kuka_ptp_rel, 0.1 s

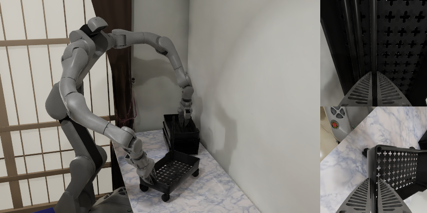R joints -27 -52 -40 -69 -75 61 11, 436 -233 102, 13 49 -86, 22 83 51, 18. L joints -40 41 146 -79 -56 48 -29, 403 468 132, -16 31 -94, -89 -45 0, 9. Camera 972 -1612 1061, -32 88 -34, 94 34 0

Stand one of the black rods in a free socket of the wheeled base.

R: GRIP(14.8)
L: PTP_REL {A1 -1.57, A2 0.73, A3 0.41, A4 -1.87, A5 0.02, A6 0.71, A7 0.05}
L: GRIP(0.0)
